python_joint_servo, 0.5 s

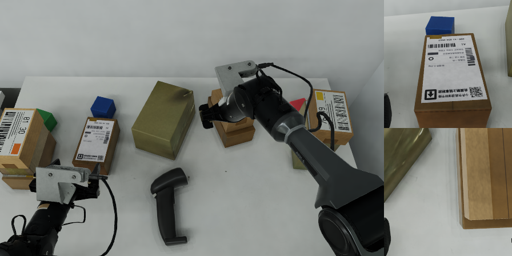R joints 25 107 -91 -3 51 10, 430 -111 157, 43 12 -90, 27 -96 0, 93. L joints -18 77 -10 -14 -42 4, 312 238 111, 93 -10 -37, -11 -99 -1, 93. Camera -19 -9 779, 55 -3 -83, -1 -100 3
right.servo_j([0.429, 1.876, -1.584, -0.061, 0.888, 0.177])
right.gripper.move(0.093)
left.servo_j([-0.322, 1.352, -0.182, -0.244, -0.734, 0.065])
left.gripper.move(0.093)

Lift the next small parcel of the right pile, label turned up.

right.servo_j([0.312, 1.979, -1.697, 0.017, 0.860, -0.006])
left.servo_j([-0.320, 1.352, -0.181, -0.240, -0.734, 0.063])
left.gripper.move(0.094)
